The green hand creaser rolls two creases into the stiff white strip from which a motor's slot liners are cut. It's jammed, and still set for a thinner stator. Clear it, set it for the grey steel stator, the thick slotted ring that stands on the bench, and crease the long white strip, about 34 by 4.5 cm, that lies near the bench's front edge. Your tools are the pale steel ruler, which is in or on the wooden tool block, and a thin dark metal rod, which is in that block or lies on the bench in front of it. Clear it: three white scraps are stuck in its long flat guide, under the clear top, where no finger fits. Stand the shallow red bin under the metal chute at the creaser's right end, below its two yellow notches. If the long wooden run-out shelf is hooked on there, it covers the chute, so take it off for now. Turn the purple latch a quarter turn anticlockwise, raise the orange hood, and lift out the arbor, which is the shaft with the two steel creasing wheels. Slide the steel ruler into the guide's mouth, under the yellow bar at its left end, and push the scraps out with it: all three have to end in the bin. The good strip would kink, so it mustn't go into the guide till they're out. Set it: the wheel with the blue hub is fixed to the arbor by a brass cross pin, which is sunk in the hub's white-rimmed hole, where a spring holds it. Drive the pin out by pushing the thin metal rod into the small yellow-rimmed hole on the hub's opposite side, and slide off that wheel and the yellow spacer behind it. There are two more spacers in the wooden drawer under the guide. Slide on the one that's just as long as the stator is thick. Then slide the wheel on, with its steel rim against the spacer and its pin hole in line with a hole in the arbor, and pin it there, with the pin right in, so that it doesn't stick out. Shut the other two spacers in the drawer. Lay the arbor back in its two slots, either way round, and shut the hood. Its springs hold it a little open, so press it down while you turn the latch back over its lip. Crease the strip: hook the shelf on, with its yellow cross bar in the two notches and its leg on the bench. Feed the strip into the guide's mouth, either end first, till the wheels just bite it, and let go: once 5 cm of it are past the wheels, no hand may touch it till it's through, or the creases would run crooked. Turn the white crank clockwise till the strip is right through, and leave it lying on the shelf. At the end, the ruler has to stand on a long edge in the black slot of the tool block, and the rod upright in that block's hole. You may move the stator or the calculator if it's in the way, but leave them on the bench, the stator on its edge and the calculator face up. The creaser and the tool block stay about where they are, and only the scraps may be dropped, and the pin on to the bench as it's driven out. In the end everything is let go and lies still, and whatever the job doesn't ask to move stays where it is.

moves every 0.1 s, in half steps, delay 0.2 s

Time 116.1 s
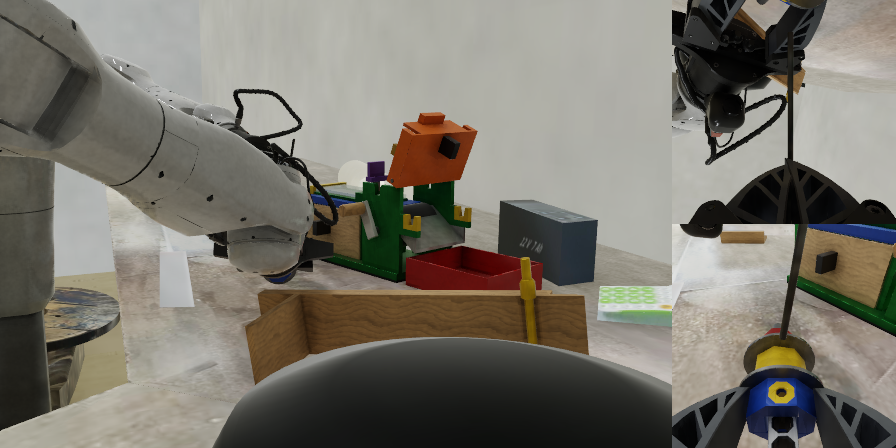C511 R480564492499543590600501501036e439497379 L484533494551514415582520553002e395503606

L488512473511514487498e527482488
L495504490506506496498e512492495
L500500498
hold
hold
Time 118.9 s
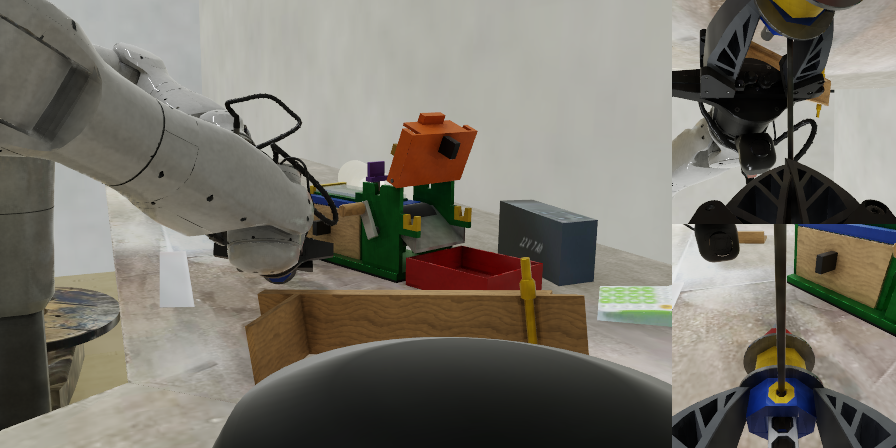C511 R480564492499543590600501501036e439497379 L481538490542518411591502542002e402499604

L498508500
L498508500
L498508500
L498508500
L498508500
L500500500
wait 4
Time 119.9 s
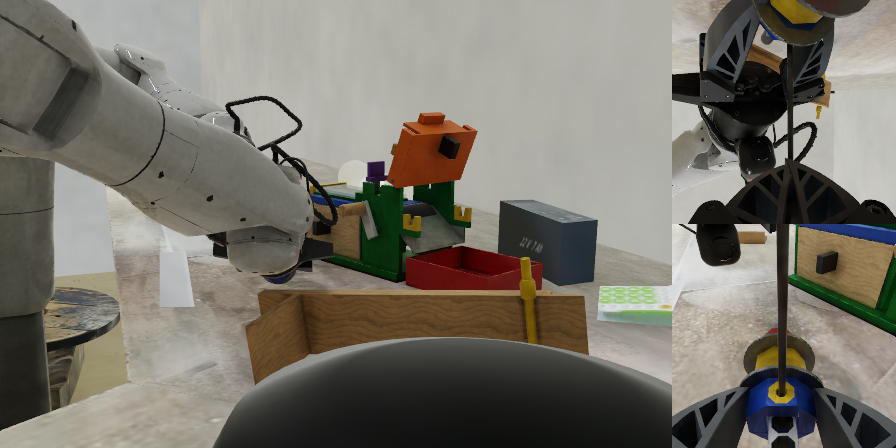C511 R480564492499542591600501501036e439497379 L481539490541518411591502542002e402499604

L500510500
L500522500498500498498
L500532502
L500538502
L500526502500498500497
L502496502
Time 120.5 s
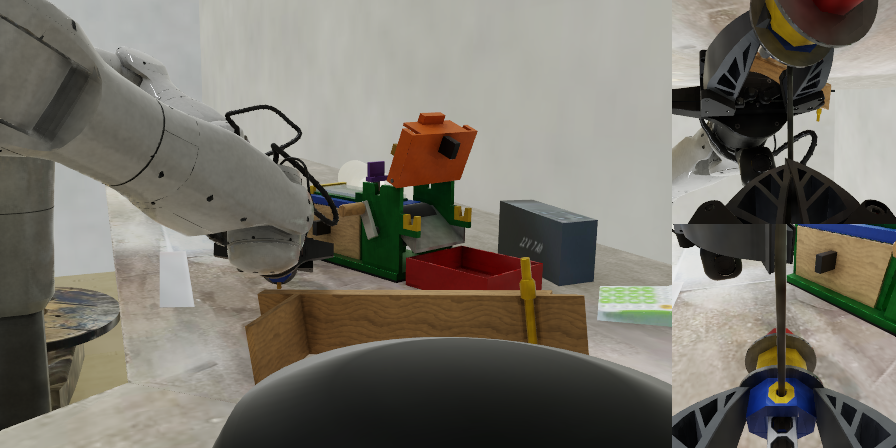C511 R480564492499543590600501501036e439497379 L481543490541517411591501542002e403501603

L502472502
L502456502
L502452502
L502446502
L502440502
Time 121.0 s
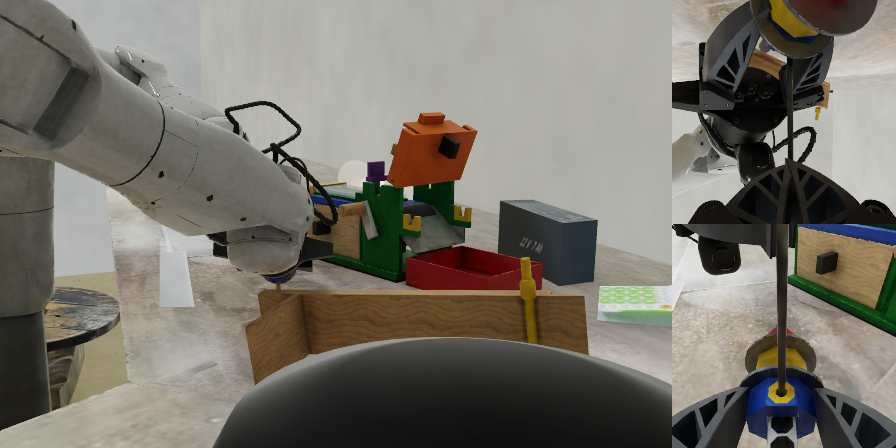C511 R480564492499542591600501501036e439497379 L481540490542517411590502543002e402500604

L500460500
L500484500
hold
hold
L503496508498498500498e492500503
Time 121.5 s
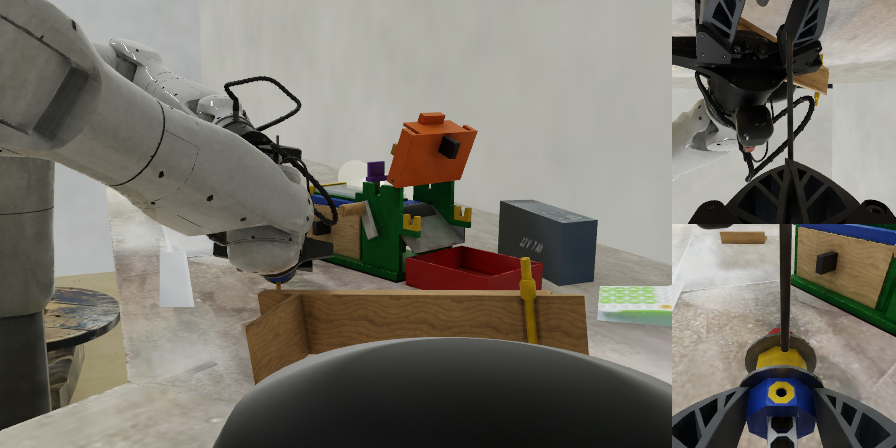C511 R480564492499543591600501501036e439497379 L481532490542517411590501543002e400496605

L510494533498490498498e475500510
L519490569498478496498e449500519
L525488603498468496498e424498525
L525486633498462494498e404498526
L521482657497454492498e385496522
L510480676497448492498e371494515
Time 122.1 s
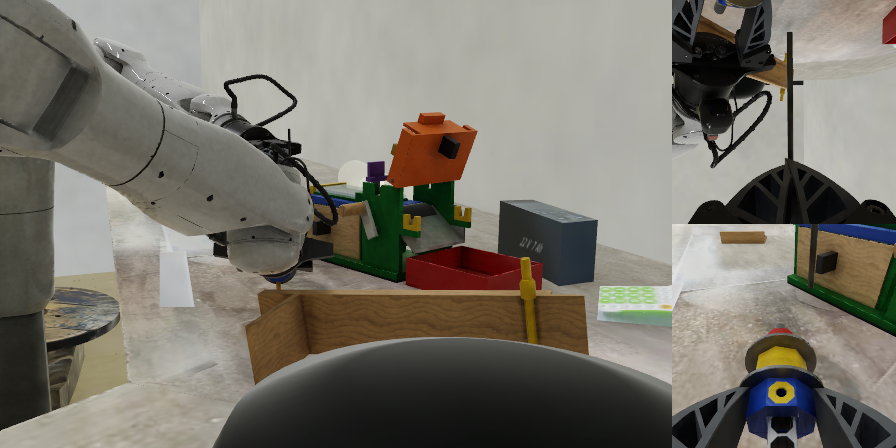C511 R480564492499543590600501501036e439497379 L485530506557515419582500558002e388496608

L494478683497448492498e364490503
L480476688499446492498e359488489
L464476683501444492498e362486475
L451472670501448490498e369484465
L442476652501452492498e385482458
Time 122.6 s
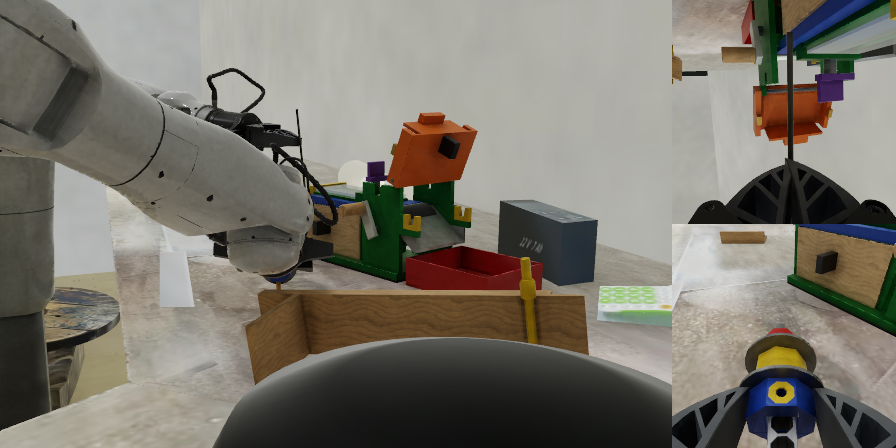C511 R480564492499543590600501501036e439497379 L485524550588508452548496588002e357494609

L443478632504456494497e399486453
L447474606504464494498e419488455
L457478575502474494498e441490464
L471488544502484498497e464494476
L487496517e485496489
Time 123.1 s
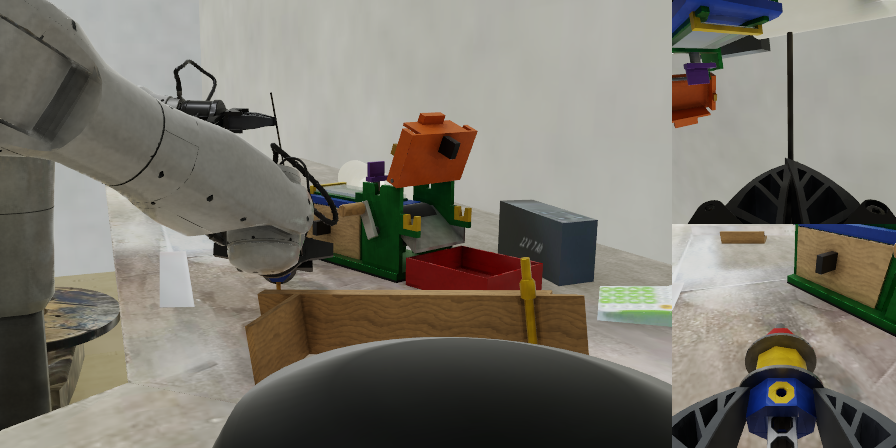C511 R480564492499543590600501501036e439497379 L472518583599503488512492599002e332491600

L498498504
hold
hold
hold
L498510528498492500497e500498500
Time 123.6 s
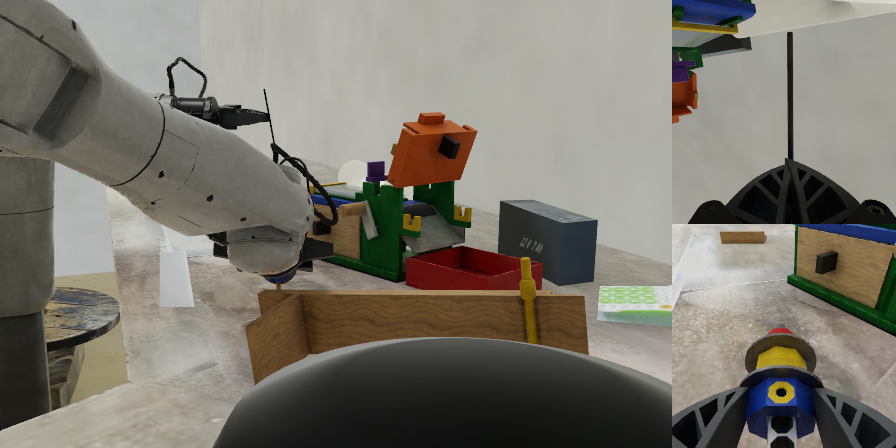C511 R480564492499543590600501501036e439497379 L470517587600502493507491599002e329490598

L491536601490470505497e502496502
L470574684483442509497e502492502
L435602733481424515498e504492502
L399616731483420519498e504490502
L387600694489430517498e504492502
L414570620495456512498e504494502
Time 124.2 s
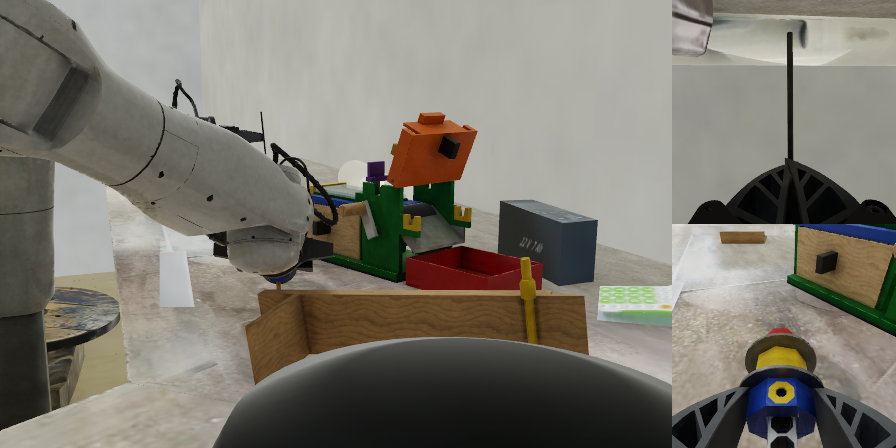C511 R480564492499543590600501501036e439497379 L461531627593510536464502593002e329488598

L463530547498484504498e502498502
L492508507
hold
hold
hold
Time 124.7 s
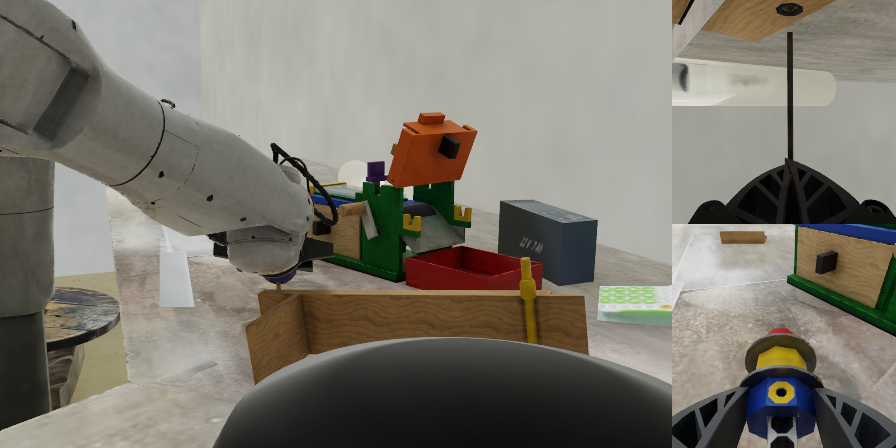C511 R480564492499543590600501501036e439497379 L448542648579517559440502580002e330487598

L500504500500500502498
L502506502
L502508502498500502498
L502508504496500504498
L502508502
L504500504
L502504502
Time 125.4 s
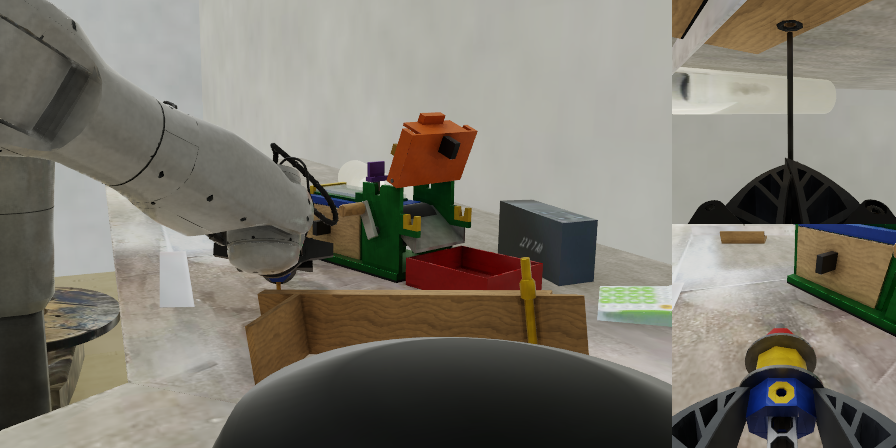C511 R480564492499543590600501501036e439497379 L448544648579521558440502580002e330487598

L500506502
L500508502
L500510502
L500510500
L498510500
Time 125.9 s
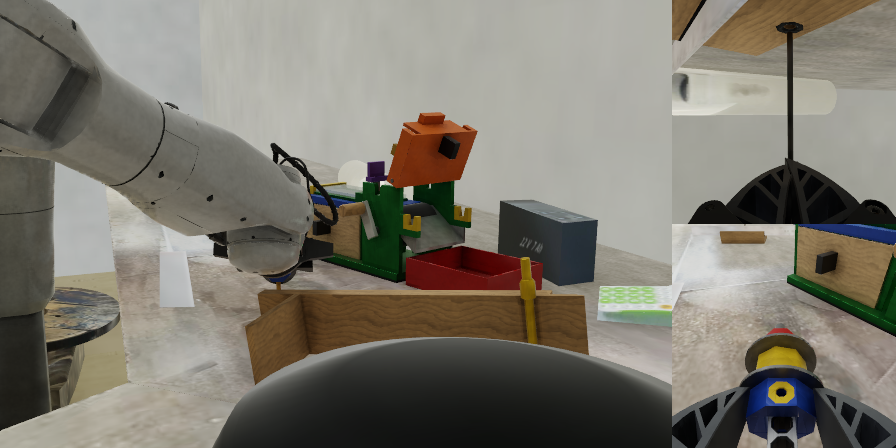C511 R480564492499543590600501501036e439497379 L448545648579520558440502580002e331488599

L498510500
L498510500
L500508500
L500506500
hold
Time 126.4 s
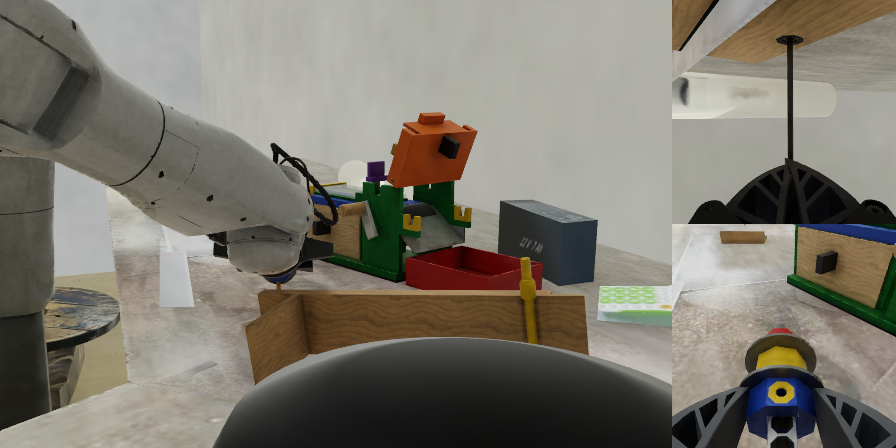C511 R480564492499543590600501501036e439497379 L448547648579520558440502580002e332488600

hold
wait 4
L500508502500488502498
L500518502500478502498
L504522496498476500498
L504522494498478500498
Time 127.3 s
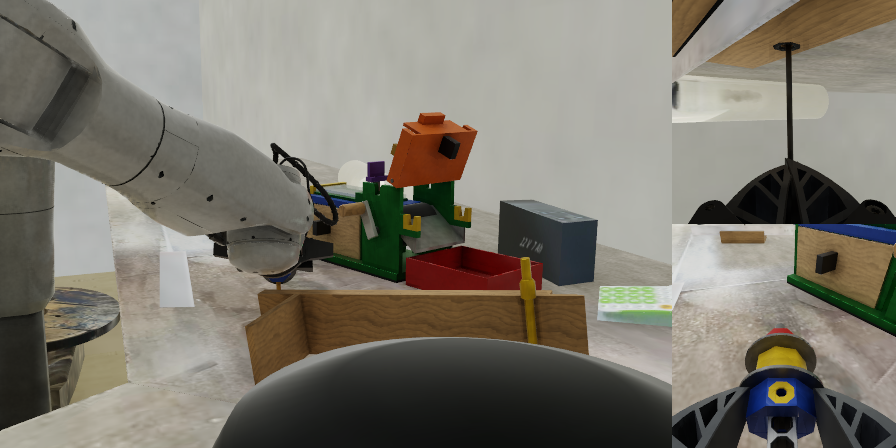C511 R480564492499543590600501501036e439497379 L448549649575520563435501576002e334489601

L504516494498486500498
L506508494500496500522
L504502496500500500522
L500500498500500500515
hold
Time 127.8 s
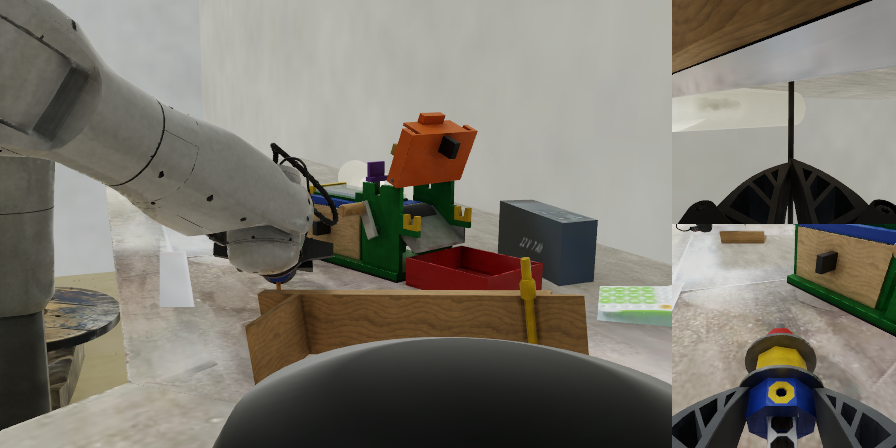C511 R480564492499543590600501501036e439497379 L448552649566521572426502567014e341492605

hold
hold
hold
L485476485
L472454470
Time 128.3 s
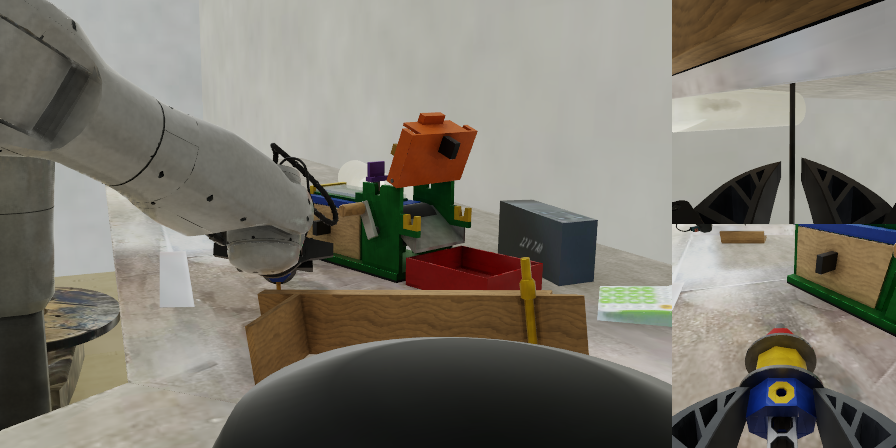C511 R480564492499543590600501501036e439497379 L448552649566521572426502567022e340491604

L481462479
L494484496
L500496502
L502496502
L502496500
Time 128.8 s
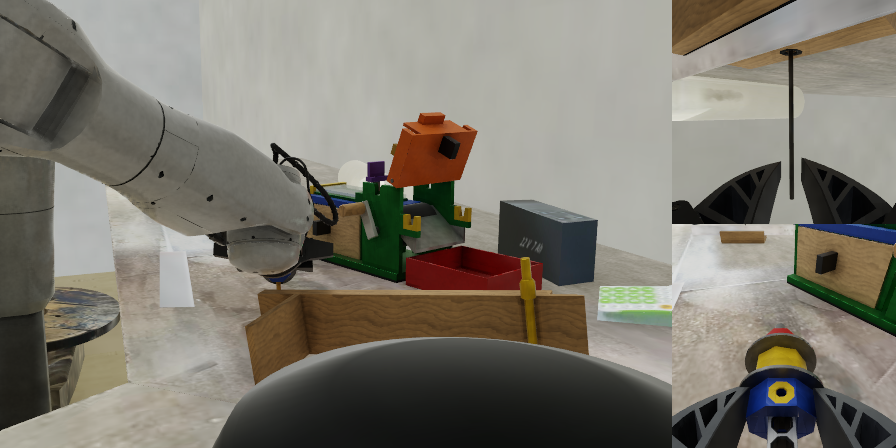C511 R480564492499543590600501501036e439497379 L444547645566521572426502567022e335489602

L502496500
L502496500
L502496502
L502496502
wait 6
L500500500500500500512
L500500500500500500512
L500500500500500500506
hold
hold
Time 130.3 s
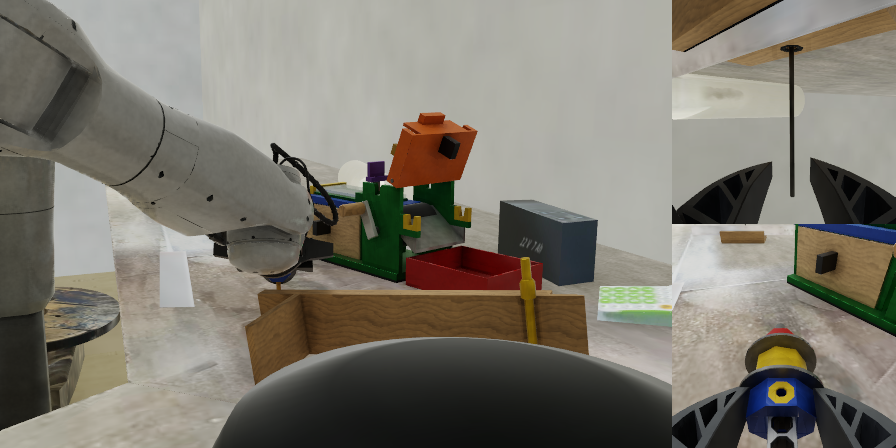C511 R480564492499543590600501501036e439497379 L445546645566521572426502567033e334489601

hold
L507486485484502503500
L514472471468502506500
L520450465464502502500
L522452462464502502500
L522450462466502504500
L524448462466504506500
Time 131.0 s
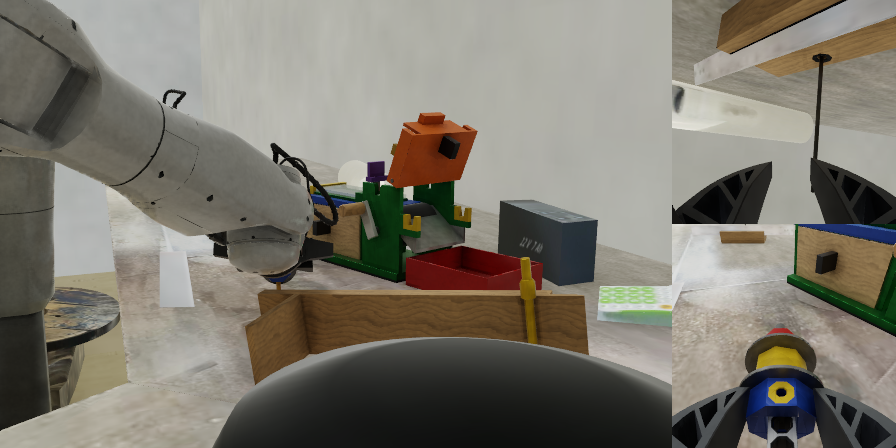C511 R480564492499543590600501501036e439497379 L447543639565541564426513566034e330488599

L526444462469506510500
L525444460471508516500
L529442458477512520500
L529442458479516521500
L529444456482518523500
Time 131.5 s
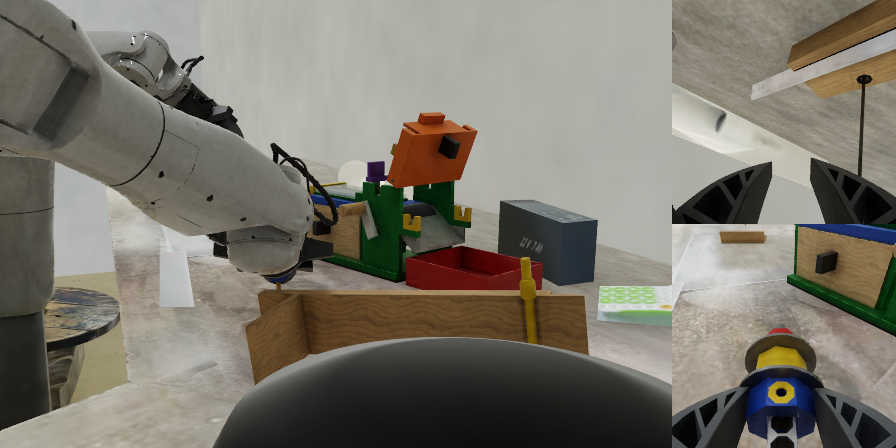C511 R480564492499543590600501501036e439497379 L451533628559567545426522564034e332490600

L529444458482518523500
L524464474491510513500
L516484495
hold
hold
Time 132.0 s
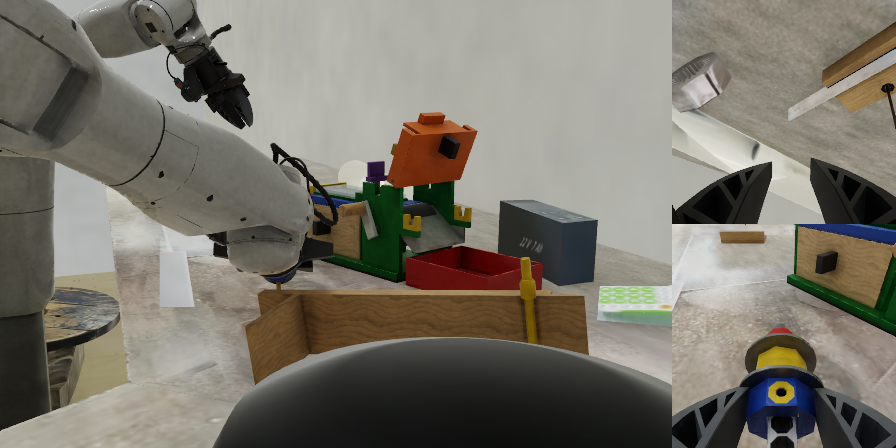C511 R480564492499543590600501501036e439497379 L456523619551582528431519570034e346490607

L506502494498500500500e504500502
L520508477494504500500e518498507
L541516451490508501500e539498511
L561522428486510501500e559494516
L574530403482514503500e579490517
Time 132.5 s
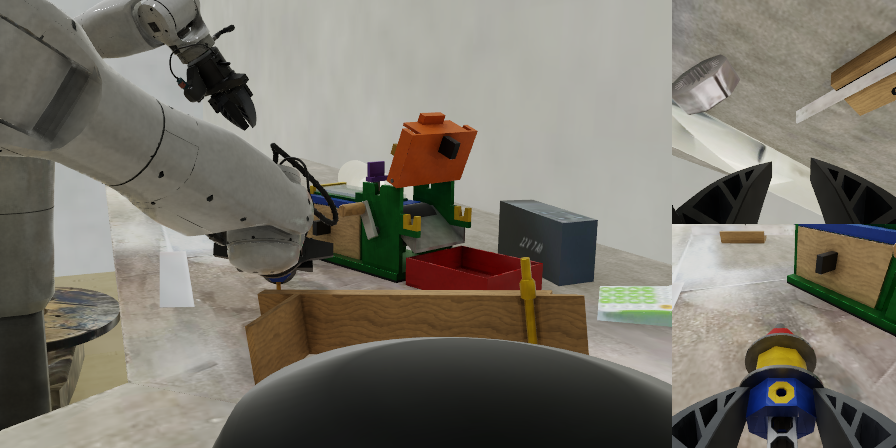C511 R480564492499543590600501501036e439497379 L459524616551582525432521570034e350489608

L580530384482516505500e593484514
L582532370484516507500e607476509
L575536359487516509500e616470500
L566538353489514513500e621462488
L555542356493512515500e625456476
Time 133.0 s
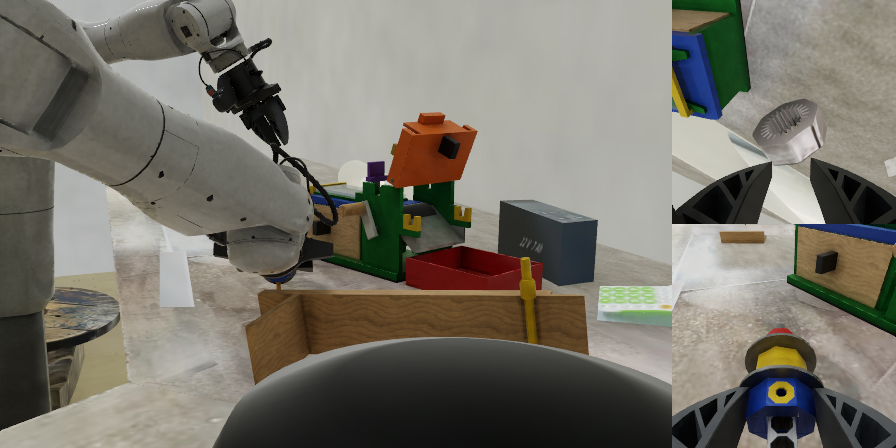C511 R480564492499543590600501501036e439497379 L477531589549587506438530573034e371485610

L545544365501510516500e624450462
L532548378507508516500e619446448
L525548394513506513500e608444437
L516548415517504513500e597444427
L512544433521500509500e585446422
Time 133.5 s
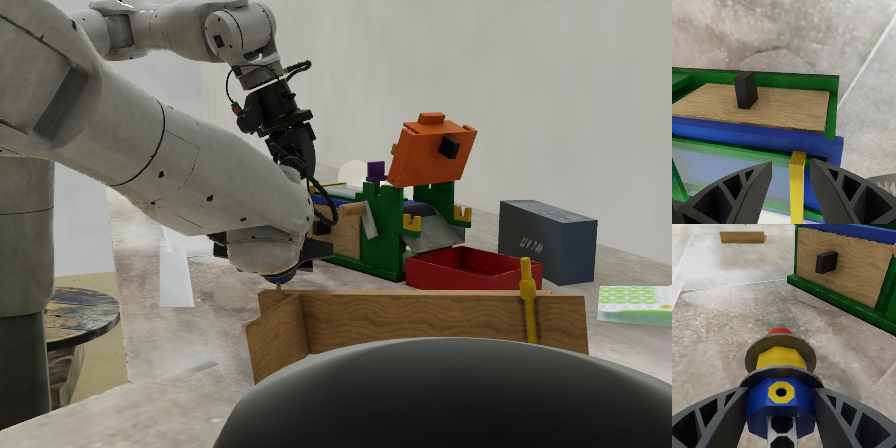C511 R480564492499543590600501501036e439497379 L489543556538592501439524576034e400474602

L511540453522498505500e573450421
L508534469524498504500e559456422
L509524483522498503500e547464429
L507518489520498499500e534472440
L506512498516498497500e523480454
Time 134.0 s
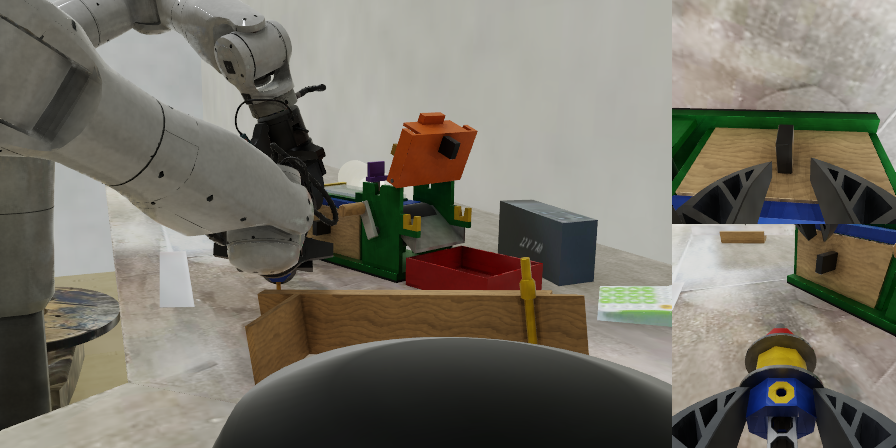C511 R480564492499543590600501501036e439497379 L492553543532593518437507577034e419463584

L502508500510500499500e512488471
Le505494488
hold
hold
hold
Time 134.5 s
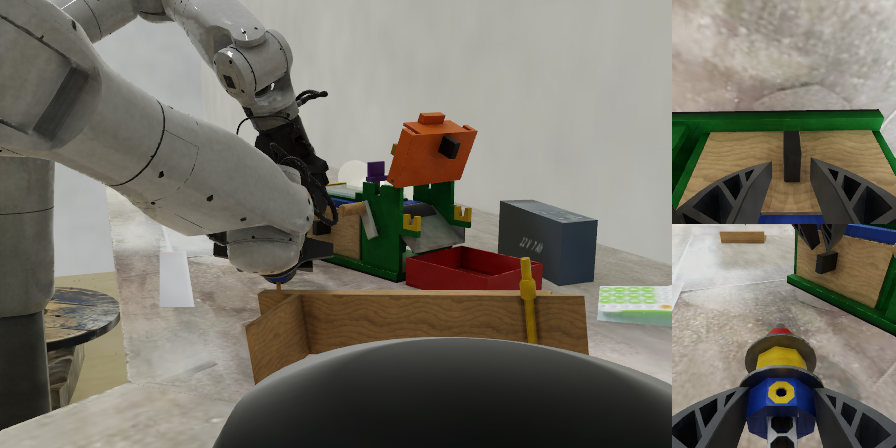C511 R480564492499543590600501501036e439497379 L493555542533591526436501577034e424459576

hold
L504510504500498500496
L506522506
L507530508
L505532508
L505530510
L502522506
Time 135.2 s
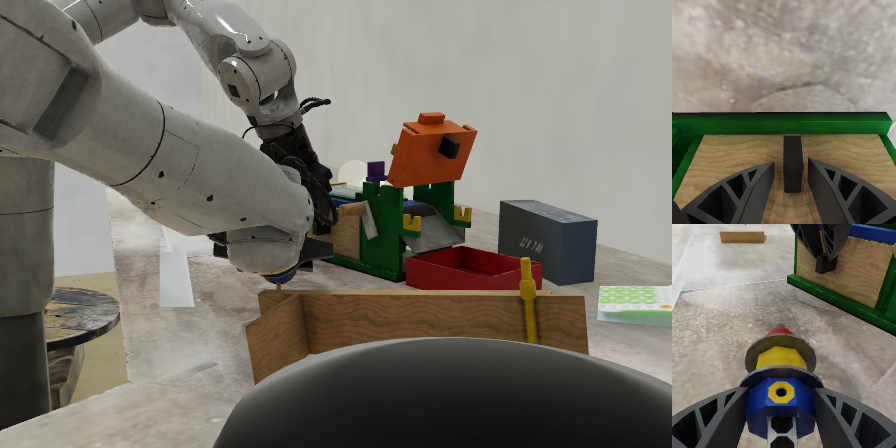C511 R480564492499543590600501501036e439497379 L495559543533591527435501576030e425461575

L500512502500500500469
L500504500500502500469
L498502500500502502483
L498502498500500502488
L498502498500500500488
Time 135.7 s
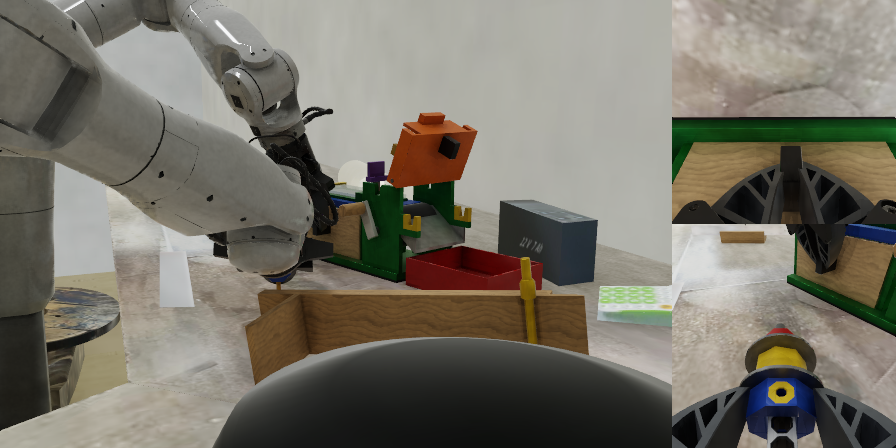C511 R480564492499543590600501501036e439497379 L495562544533591527435501576012e426462576

L498502500500500500488
L489502491
L481502483
L474502478
L472502478
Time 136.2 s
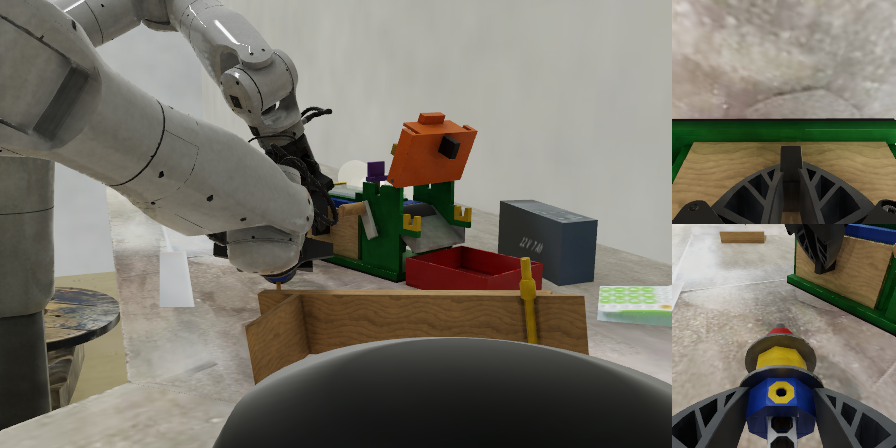C511 R480564492499543590600501501036e439497379 L495562543533590527435501576012e426462575

L472502478
L472502478
L472502478
L475502480
L475502480
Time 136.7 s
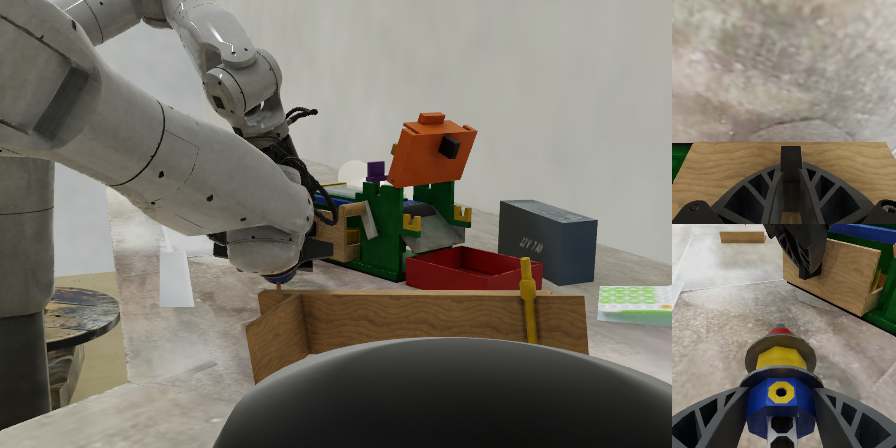C511 R480564492499543590600501501036e439497379 L489562539533590527435501576012e426461574

L472502478
L472502478
L472502478
L472502478
L472502478
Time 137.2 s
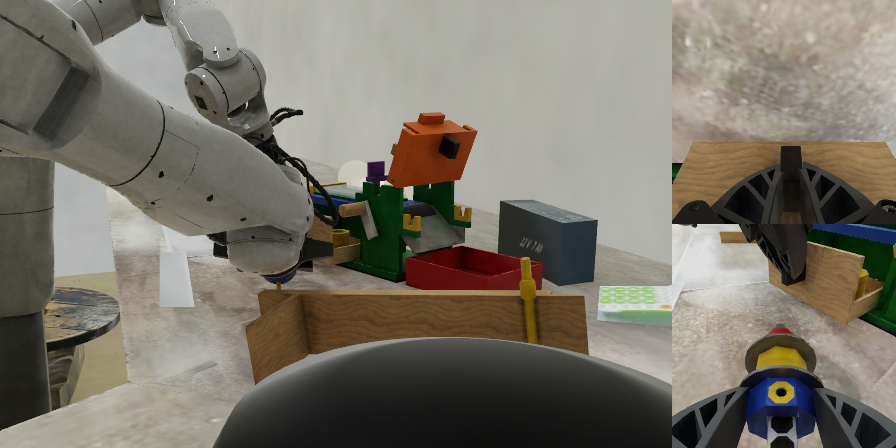C511 R480564492499543590600501501036e439497379 L483562534533590527435501576012e426460573

L472502478
L472502478
L483502485498502502518
L491502493498502502518
L496502498500502500515
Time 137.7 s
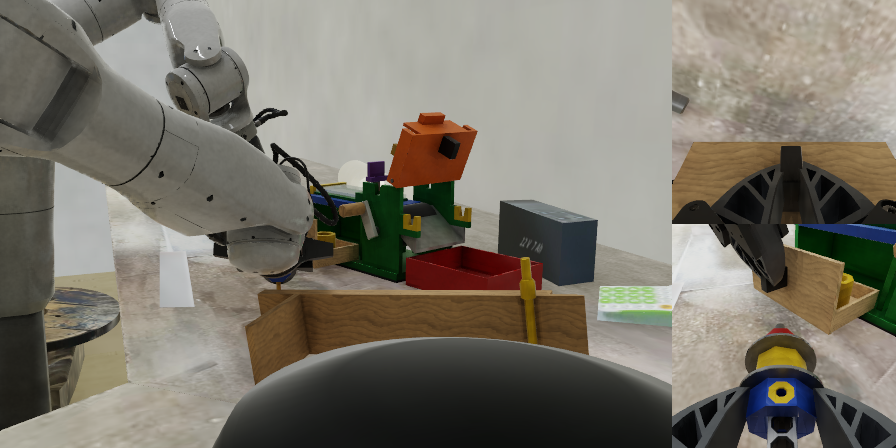C511 R480564492499543590600501501036e439497379 L478562530533590527435501576013e427460572

L496502498
hold
hold
hold
L493452492500500502520
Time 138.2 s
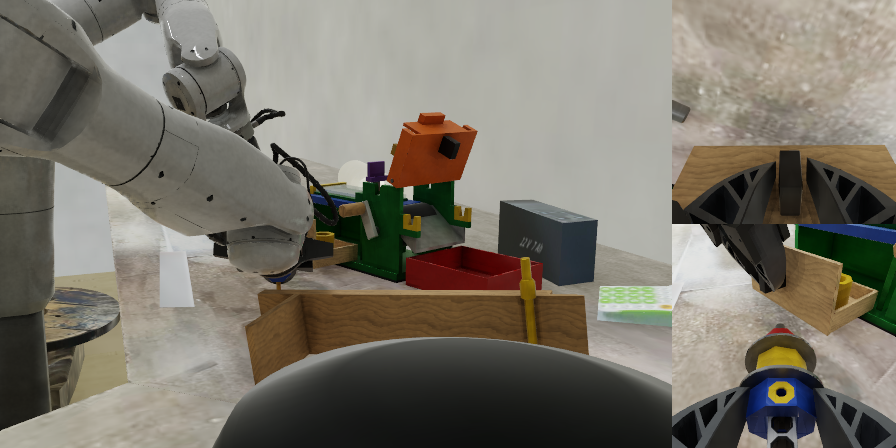C511 R480564492499543590600501501036e439497379 L477563529533591526436501577029e426459572

L487404489500500502520
L499422490498500496511
L502472496
L498498500
hold
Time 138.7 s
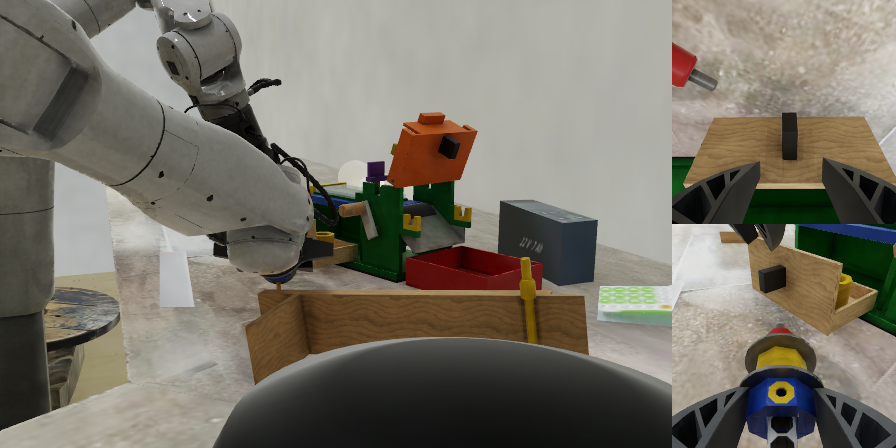C511 R480564492499543590600501501036e439497379 L476551528533591526436501576048e423454573

hold
L500498498500500500506
L500498498500500500506
hold
hold
hold
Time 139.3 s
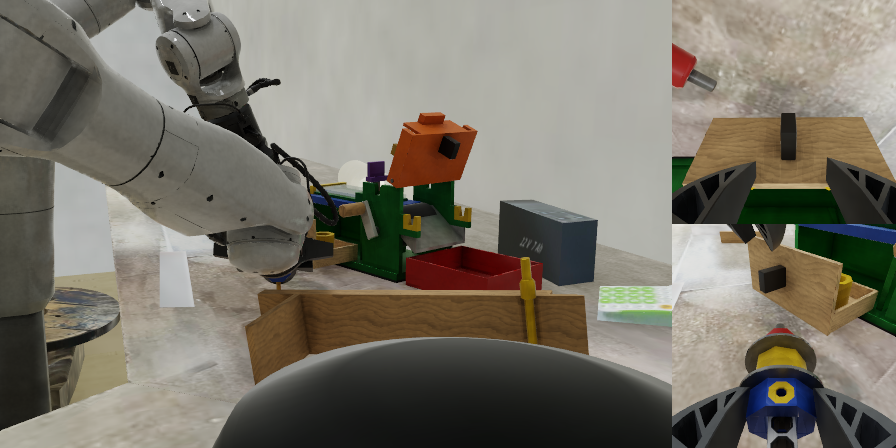C511 R480564492499543590600501501036e439497379 L475551528533591526435501576053e422454573

hold
L481476521503492508500
L465450544507484514500
L465434552507482514500
L463434553505482514500e446446504
L464434555503480514500e442442500
L468430558505478512500
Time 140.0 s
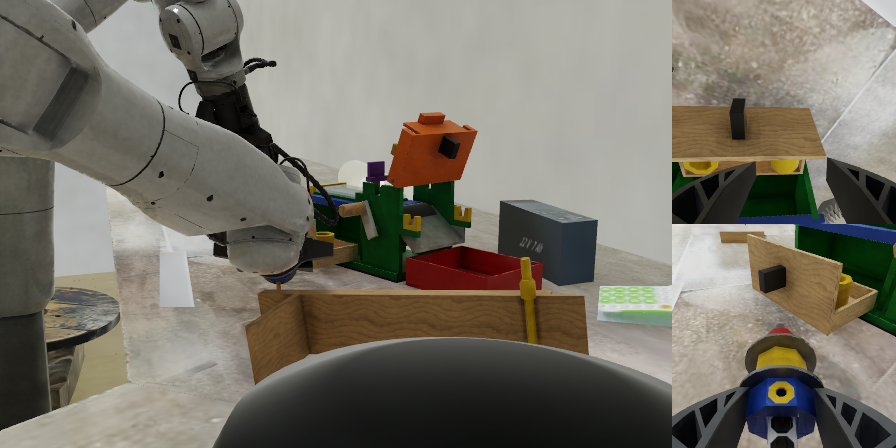C511 R480564492499543590600501501036e439497379 L467542536519593533429491569053e416449575

L464434557501476512500
L462438555499476512500e440464506
L480462535500486506500e460470495
L499482516
hold
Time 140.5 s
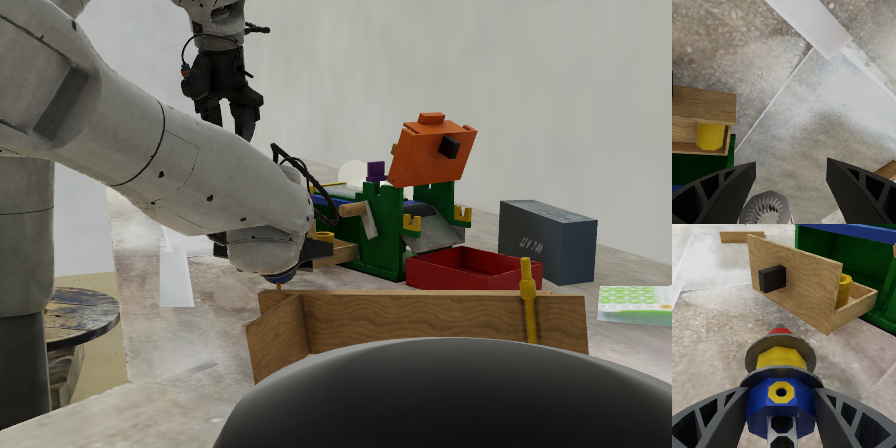C511 R480564492499543590600501501036e439497379 L458527548501594535419480555053e404440577

hold
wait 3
L498502506498498500500e496500502
L491502519496492502500e486496505
L482504535494484504500e472492508
L473506550492476505500e461488511
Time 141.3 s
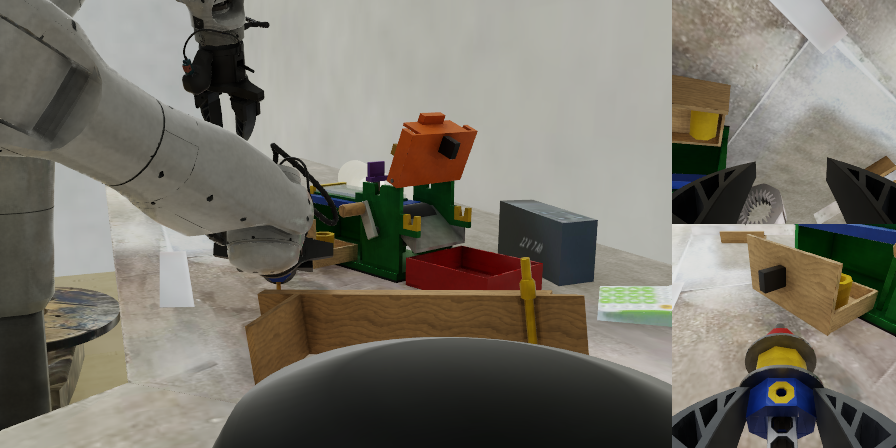C511 R480564492499543590600501501036e439497379 L457526550500593536418480553053e401438576

L464506559486470505500e447486514
L458506561480464503500e435486516
L456506559476458500500e427488517
L455506553472454498500e423490517
L457504543466450494500e419496517
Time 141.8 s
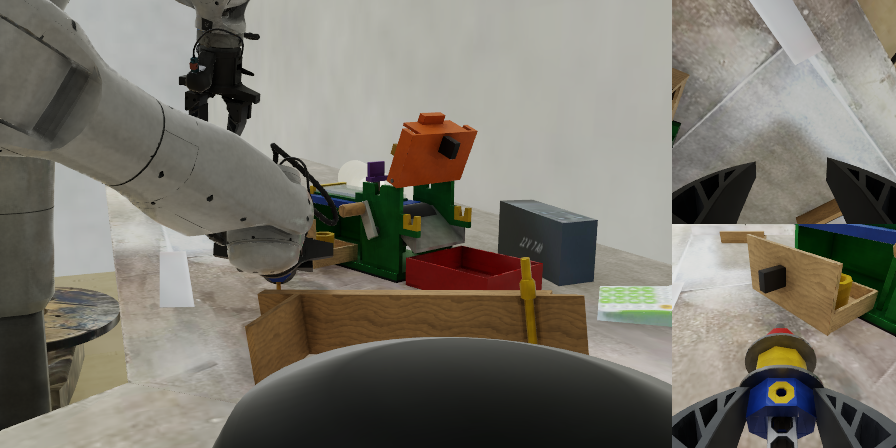C511 R480564492499543590600501501036e439497379 L448528563488597522408481533053e390435579

L462502533461450491500e415502518
L471500522459450487500e417508518
L481498515459452485500e421512517
L489496509459456483500e427516515
L496494504461460481500e435518512
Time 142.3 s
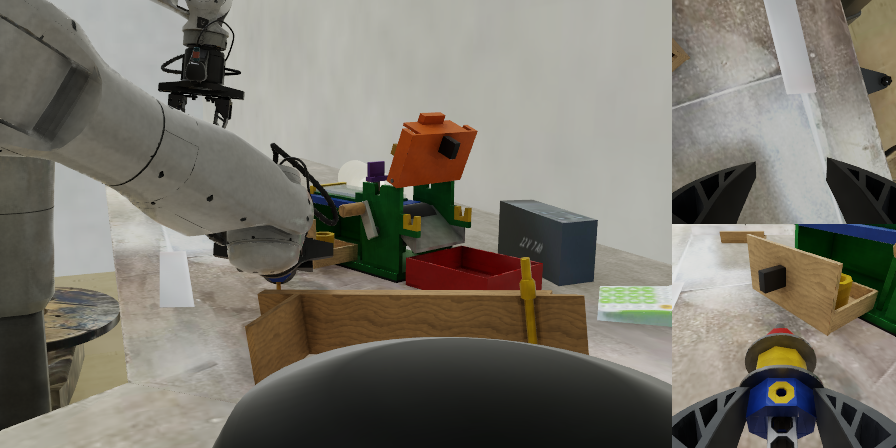C511 R480564492499543590600501501036e439497379 L439530571493598484400492495053e371435584

L502492504467464482500e443520512
L506492502471470486500e457520511
L508492499477478487500e468516508
L504496502487488493500e480510505
L502498500496496496500e492504503
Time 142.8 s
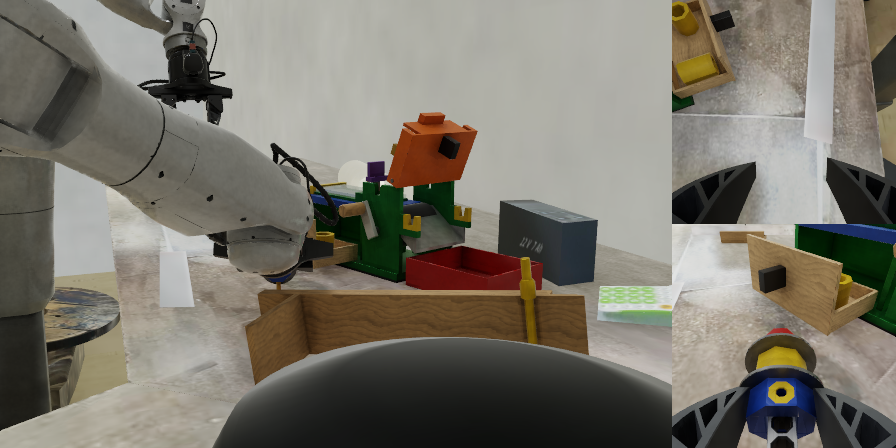C511 R480564492499543590600501501036e439497379 L438529572516589456406499465053e357439587

hold
hold
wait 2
R500480500
R500460500
R504434504
